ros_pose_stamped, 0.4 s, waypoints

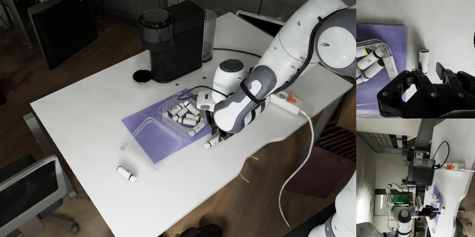R 499 45 53, 4 -1 -100, -99 -10 -4, 37. Camera -30 518 959, 56 -32 -76, -50 -87 0
pose: {position: {x: 0.4994, y: 0.0448, z: 0.0531}, orientation: {x: -0.741, y: 0.672, z: -0.018, w: 0.010}}
gripper: {position: 0.0367}

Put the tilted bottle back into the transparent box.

pose: {position: {x: 0.5076, y: 0.0499, z: 0.0156}, orientation: {x: -0.741, y: 0.671, z: 0.003, w: -0.001}}
gripper: {position: 0.0375}
